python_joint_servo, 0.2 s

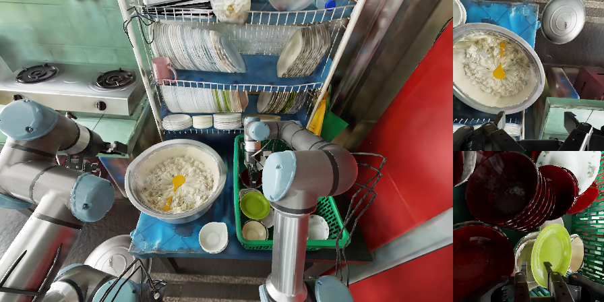R joints 94 -58 85 -78 -90 -89, 475 -139 98, -63 -4 -78, -78 -5 63, 27. L joints 73 -127 113 -104 -81 -17, 371 379 441, 49 2 -87, -3 100 0, 87. Camera -79 29 964, 66 -4 -75, -2 -100 3
right.servo_j([1.648, -1.008, 1.483, -1.370, -1.566, -1.558])
right.gripper.move(0.027)
left.servo_j([1.270, -2.220, 1.965, -1.808, -1.413, -0.288])
left.gripper.move(0.087)

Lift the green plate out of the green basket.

right.servo_j([1.645, -1.007, 1.567, -1.444, -1.564, -1.561])
left.gripper.move(0.088)
